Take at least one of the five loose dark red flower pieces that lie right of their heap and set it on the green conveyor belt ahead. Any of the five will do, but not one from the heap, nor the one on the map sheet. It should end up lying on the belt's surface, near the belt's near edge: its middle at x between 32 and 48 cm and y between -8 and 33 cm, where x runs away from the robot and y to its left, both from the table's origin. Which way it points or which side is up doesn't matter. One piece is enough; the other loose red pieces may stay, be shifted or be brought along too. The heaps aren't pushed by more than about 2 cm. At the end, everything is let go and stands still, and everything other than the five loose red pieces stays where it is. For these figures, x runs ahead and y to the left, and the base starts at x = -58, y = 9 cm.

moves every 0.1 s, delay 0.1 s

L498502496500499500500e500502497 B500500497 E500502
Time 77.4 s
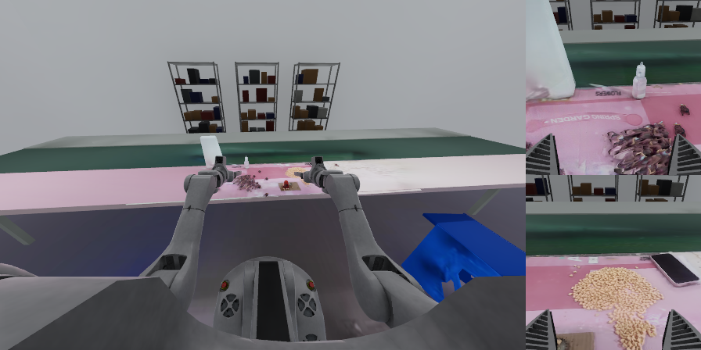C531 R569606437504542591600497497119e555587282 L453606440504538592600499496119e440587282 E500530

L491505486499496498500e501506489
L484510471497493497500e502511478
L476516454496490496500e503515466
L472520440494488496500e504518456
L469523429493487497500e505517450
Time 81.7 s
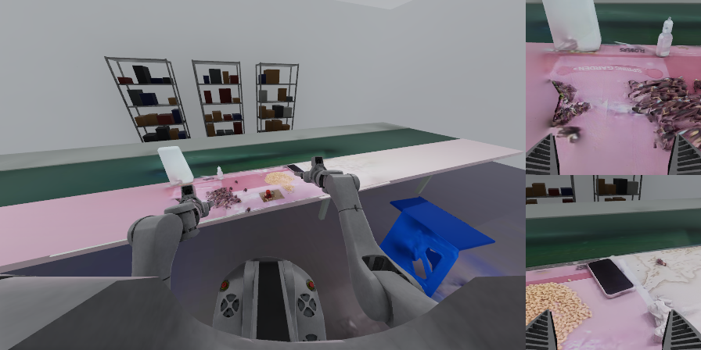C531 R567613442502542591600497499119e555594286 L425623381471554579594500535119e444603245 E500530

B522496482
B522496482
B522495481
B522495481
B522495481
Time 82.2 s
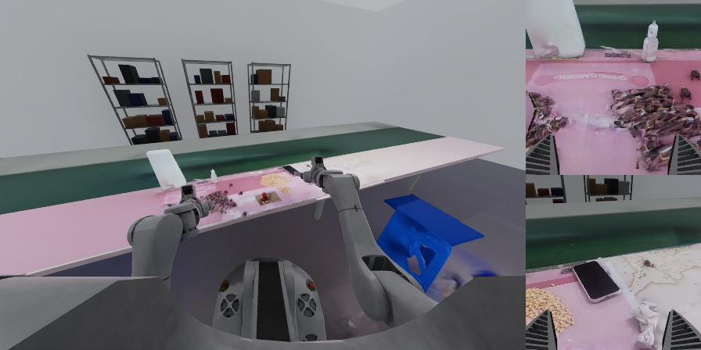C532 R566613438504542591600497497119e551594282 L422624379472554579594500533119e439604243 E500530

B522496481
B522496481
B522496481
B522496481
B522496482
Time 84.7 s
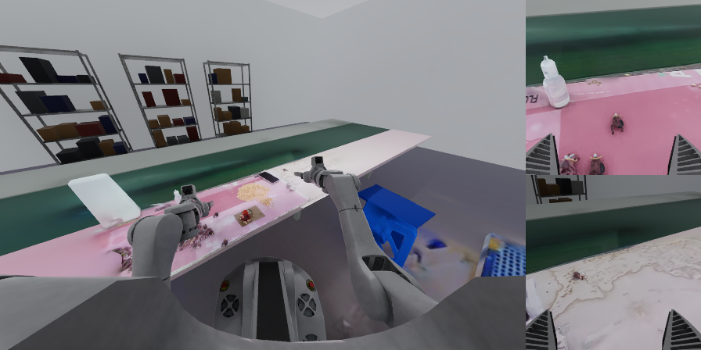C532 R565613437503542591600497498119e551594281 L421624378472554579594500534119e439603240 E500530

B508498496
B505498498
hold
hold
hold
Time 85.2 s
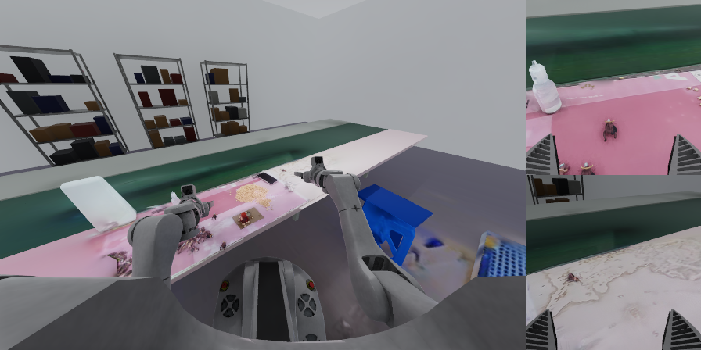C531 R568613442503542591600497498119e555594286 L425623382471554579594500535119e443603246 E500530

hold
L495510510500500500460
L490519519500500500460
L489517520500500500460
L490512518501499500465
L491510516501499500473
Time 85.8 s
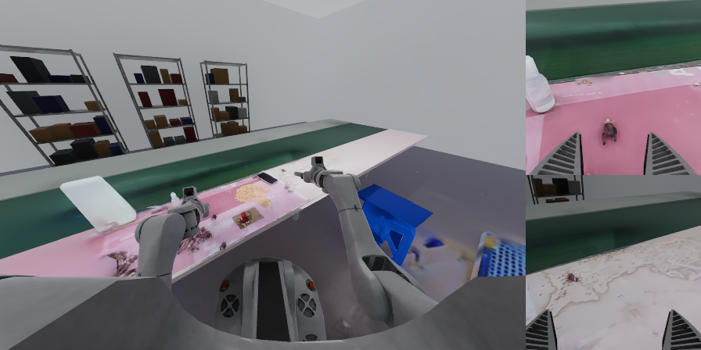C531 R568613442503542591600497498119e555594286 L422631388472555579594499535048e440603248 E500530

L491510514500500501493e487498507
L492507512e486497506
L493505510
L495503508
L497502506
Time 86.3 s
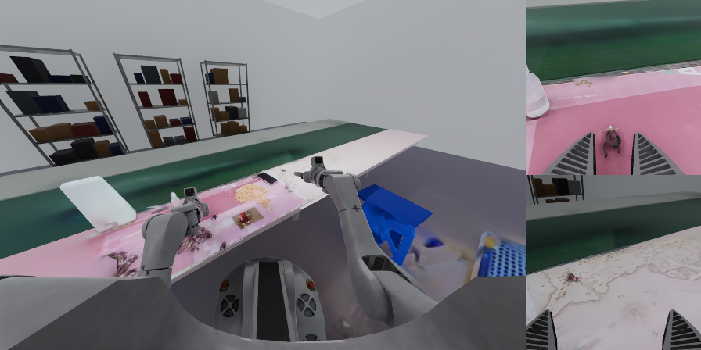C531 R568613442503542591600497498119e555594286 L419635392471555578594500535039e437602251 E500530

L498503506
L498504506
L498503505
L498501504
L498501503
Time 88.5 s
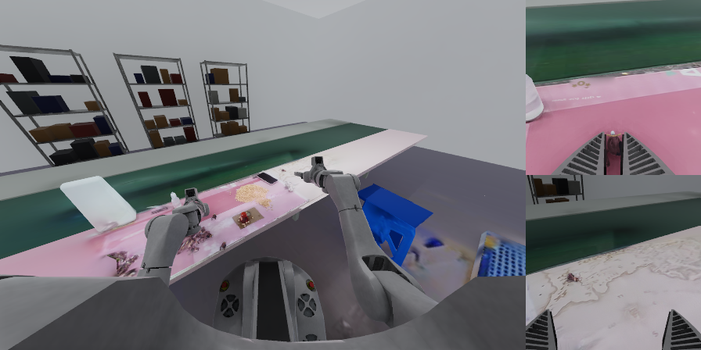C531 R568613442503542591600497498119e555594286 L419637395471554579594499535016e434601254 E500530

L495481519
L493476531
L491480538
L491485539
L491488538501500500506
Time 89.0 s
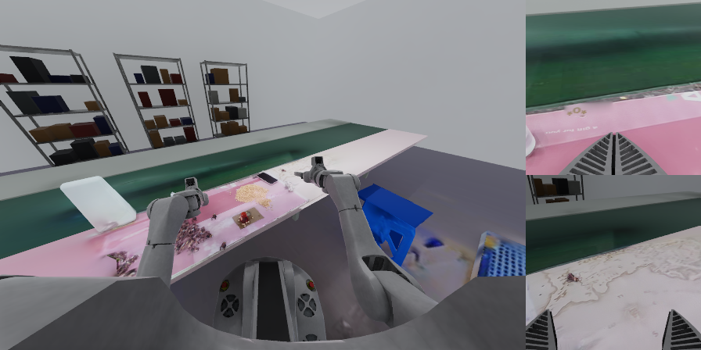C531 R568613442503542591600497498119e555594286 L415630408471555579594499535001e433600265 E500530

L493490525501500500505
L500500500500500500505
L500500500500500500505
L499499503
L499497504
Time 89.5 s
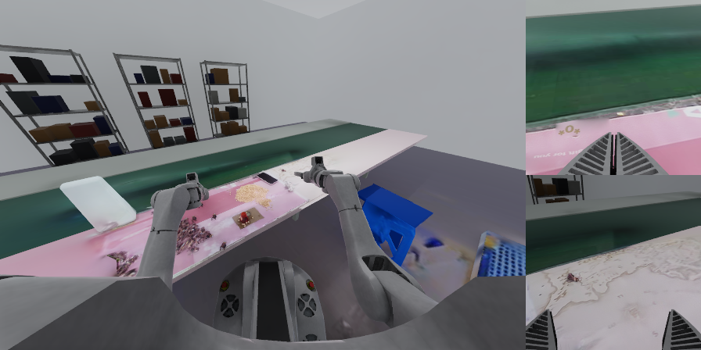C531 R568613442503542591600497498119e555594286 L415629413472555579594499535002e432598271 E500530

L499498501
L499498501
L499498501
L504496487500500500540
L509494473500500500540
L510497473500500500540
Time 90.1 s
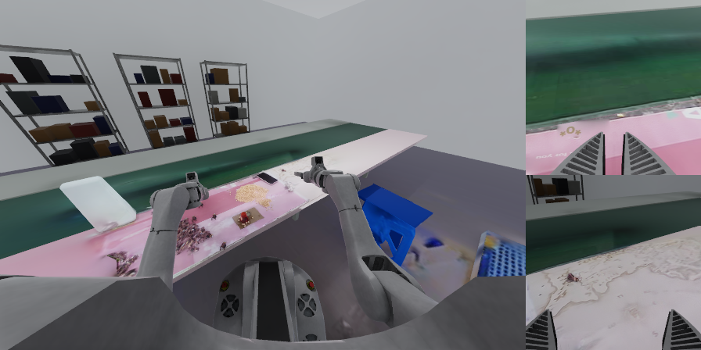C531 R568613442503542591600497498119e555594286 L416627409472555579594499534037e433599268 E500530

L510498473500500500522
L510497472500500500512
L510497473e500504477
L507499484e495501486
L503499487
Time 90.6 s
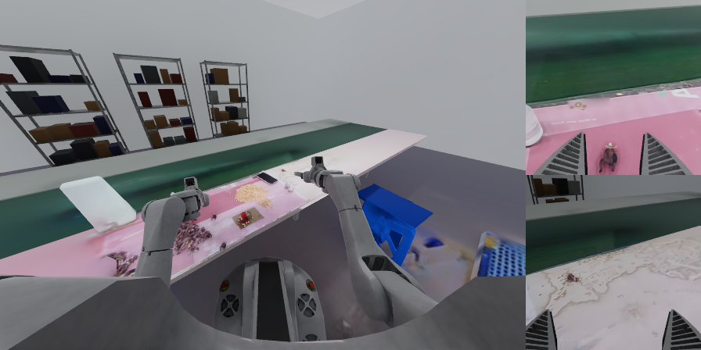C531 R568613442503542591600497498119e555594286 L420627397472555579594499535059e435601258 E500530

L503497487
L504497487
L505498489
L505498491
L504498492e495499493
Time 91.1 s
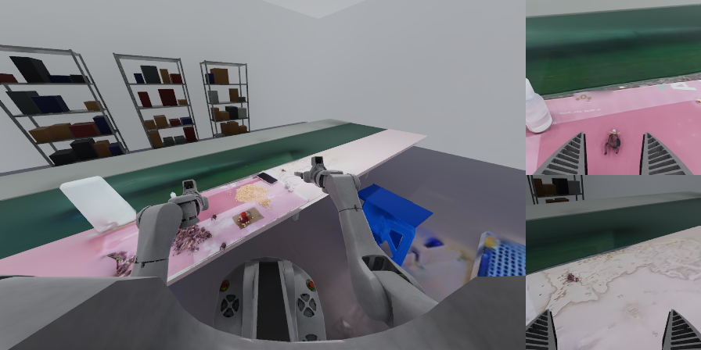C531 R568613442503542591600497498119e555594286 L421625391471555579594499535059e435602254 E500530

L504499493e494499494
L500497494
L502497494
L502497496
L501498499
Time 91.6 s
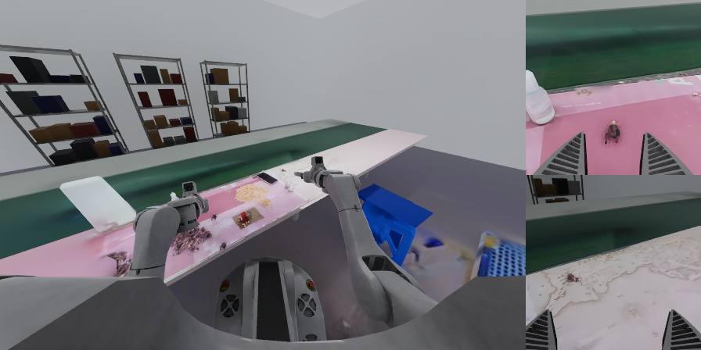C531 R568613442503542591600497498119e555594286 L422625388471555579594500535059e434602251 E500530

L501498500
hold
hold
hold
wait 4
L496509510500503500483
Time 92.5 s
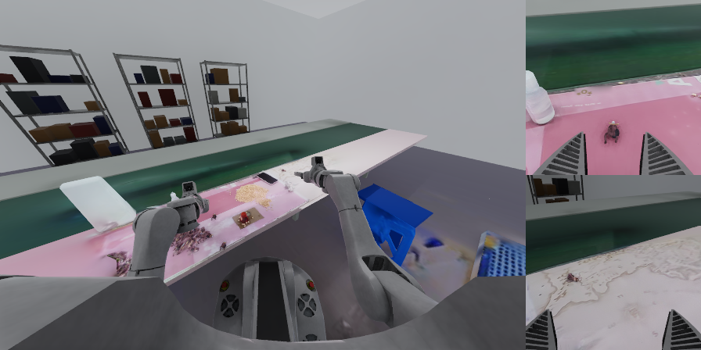C531 R568613442503542591600497498119e555594286 L423625388471555579594499535059e433601251 E500530

L492516518500505500483
L489513516500504501491
L491509514500503501500
L492509513501503500500e477491504
L492508512501503500500e477491503
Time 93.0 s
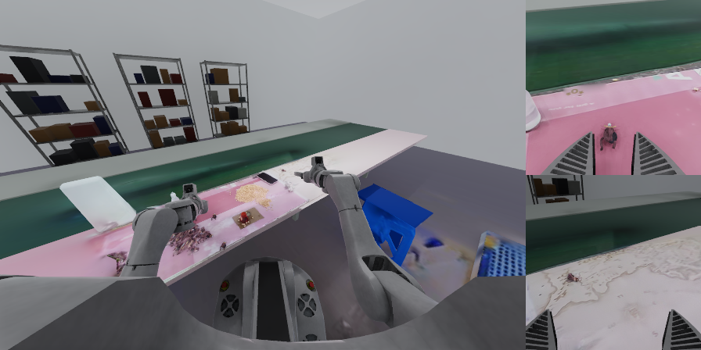C531 R568613442503542591600497498119e555594286 L421632395478555581596498528040e426599252 E500530

L491507510
L495506508500502501500
L496503507
L496501505
L496501505
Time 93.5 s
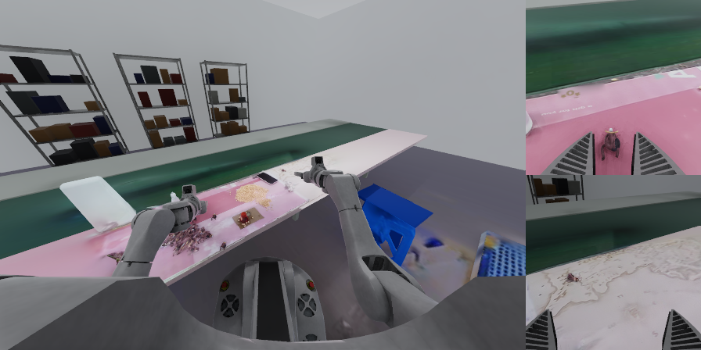C531 R568613442503542591600497498119e555594286 L419635398480555581597499525040e420596253 E500530

L497503505
L497503505e493496502
L497502504e493496502
L496500503
L498501502
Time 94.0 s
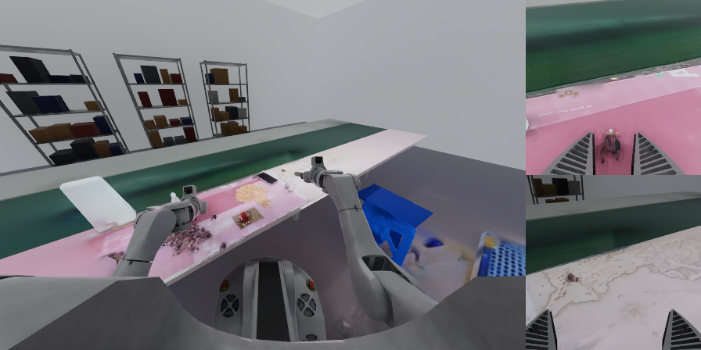C531 R568613442503542591600497498119e555594286 L418637399480555581597499525040e419596254 E500530

L498500502
L498500501
L498500501
L498500501
L498499501
L498500501
L498500501
L498500501
L498500501
L498500501
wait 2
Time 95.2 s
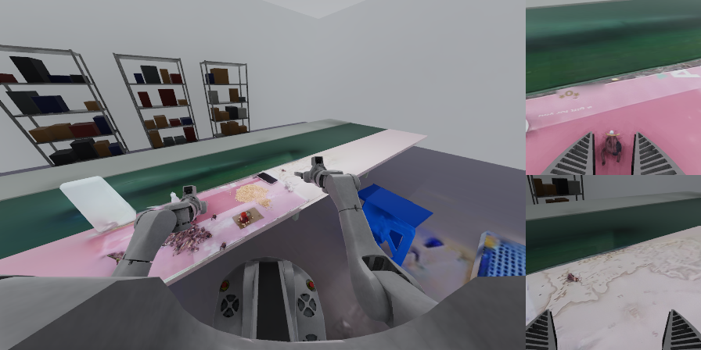C531 R568613442503542591600497498119e555594286 L418637400480555581597499525040e418595254 E500530

hold
L499500500500501500465
L500500500500501500465
L499500499500500500482
L500500499500500500492
L500500499500500500492
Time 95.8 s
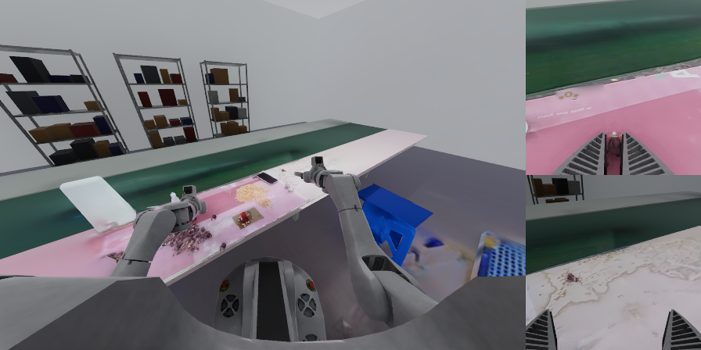C531 R568613442503542591600497498119e555594286 L418637400480555581597499524015e418595254 E500530

L500499499500500500492
hold
L499494502
L498488505
L496481517
L495477528
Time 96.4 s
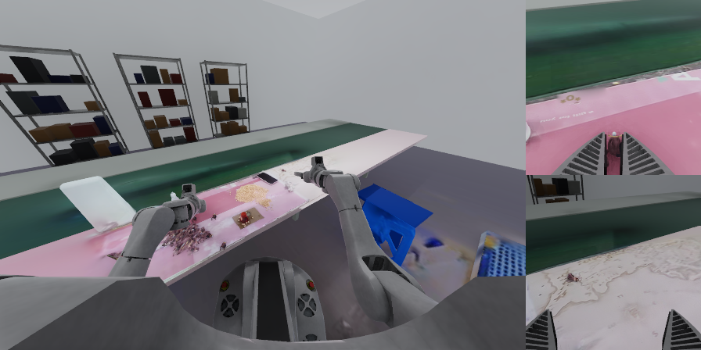C531 R568613442503542591600497498119e555594286 L417633402480555581597500524015e418594258 E500530

L492481534
L491485537
L492488535
L490490536
L490493537
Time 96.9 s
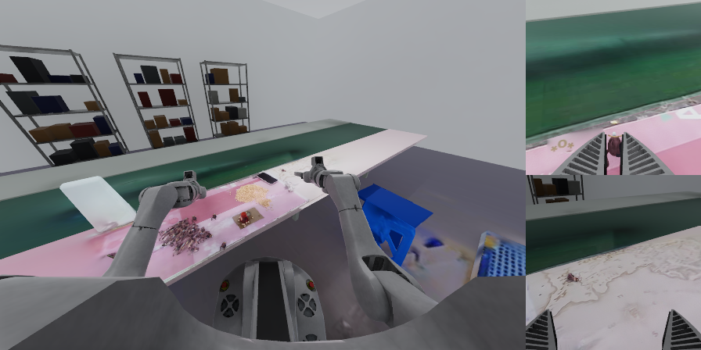C531 R568613442503542591600497498119e555594286 L413628419481555581597499524015e417590274 E500530

L489493537
L489495538
L489497538
L489497537
L488500537
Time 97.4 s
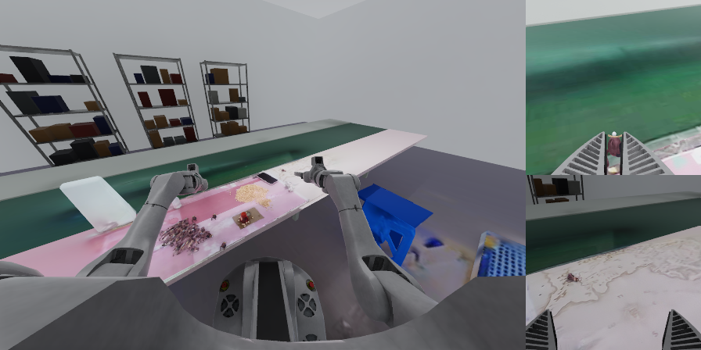C531 R568613442503542591600497498119e555594286 L409629436481555581597499524015e416581289 E500530

L489503537
L489504536
L490506534
L491509532502499500490
L495507523
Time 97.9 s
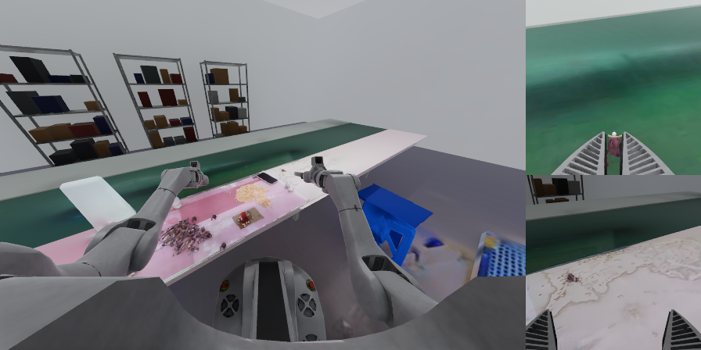C531 R568613442503542591600497498119e555594286 L404635452480555581597500524015e418572302 E500530

L499504515
L501502507
L502501503
L502501502
L502501502
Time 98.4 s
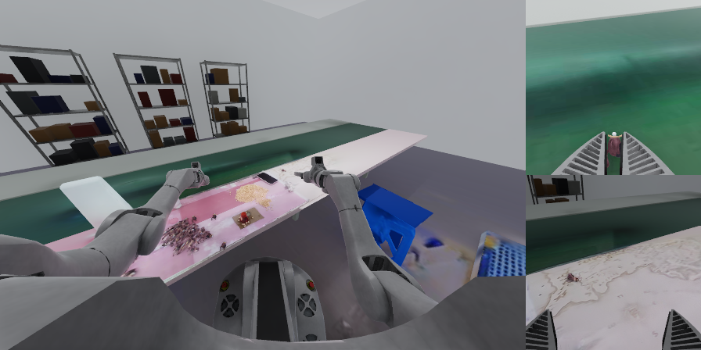C531 R568613442503542591600497498119e555594286 L403637456479554581597500525015e420568307 E500530

L502499502500500500527
L502499501501500500527
L502498501501500500521
L502498500
L502491500
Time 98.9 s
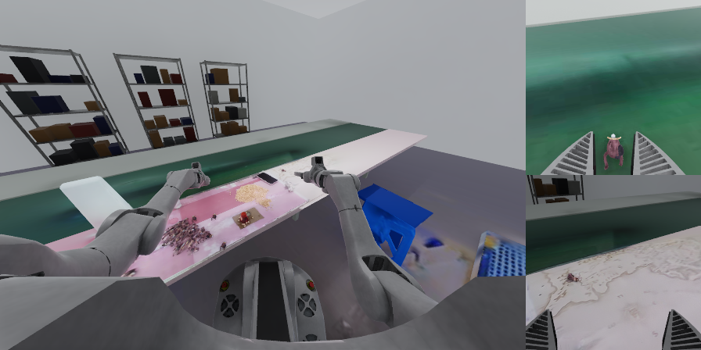C531 R568613442503542591600497498119e555594286 L403637456479554582597500525040e420568306 E500530

L502488499
L502483497
L502479495
L502479493
L502482492
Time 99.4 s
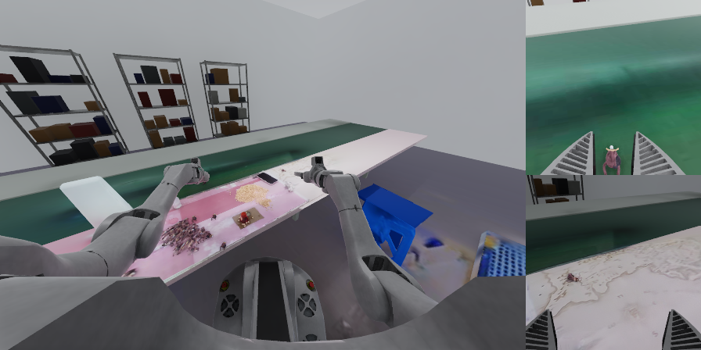C531 R568613442503542591600497498119e555594286 L404628455479553582597499525040e418569305 E500530

L502489493
L502494495
L501498497
hold
hold
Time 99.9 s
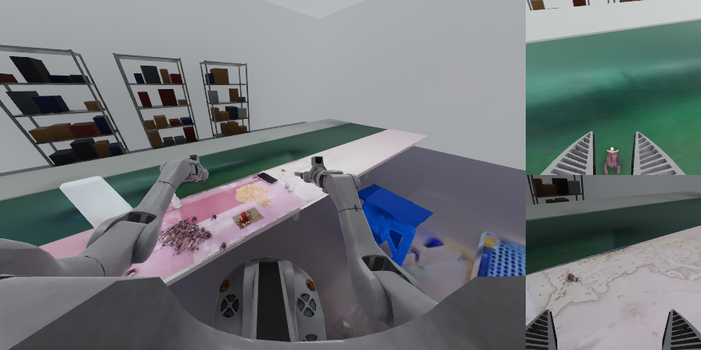C531 R568613442503542591600497498119e555594286 L404625453479553582597500525040e417571303 E500530

hold
hold
hold
hold
hold
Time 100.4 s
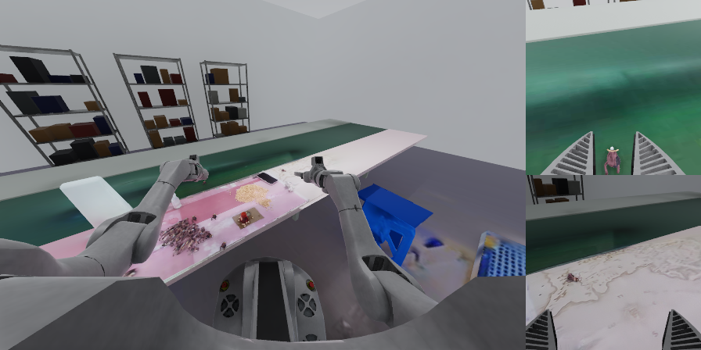C531 R568613442503542591600497498119e555594286 L405625453480553582597499525040e417571303 E500530

hold
hold
hold
hold
hold
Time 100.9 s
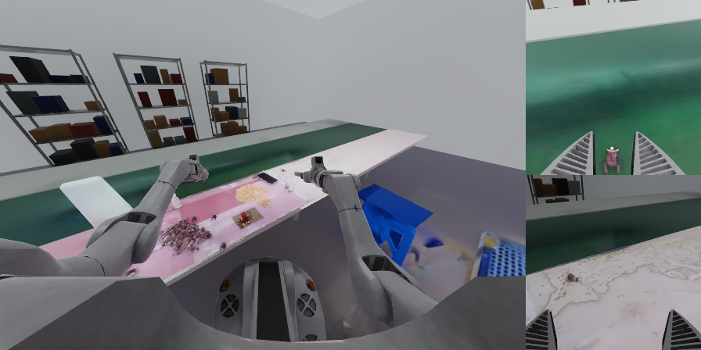C531 R568613442503542591600497498119e555594286 L405625453480553582597499525040e417571303 E500530

hold
hold
hold
hold
hold
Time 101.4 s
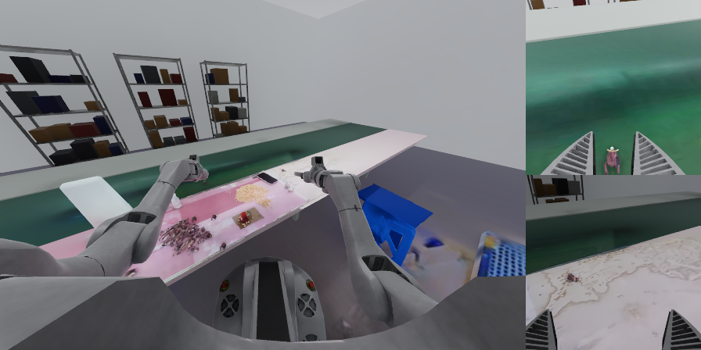C531 R568613442503542591600497498119e555594286 L405625453480553582597499525040e417571303 E500530

done
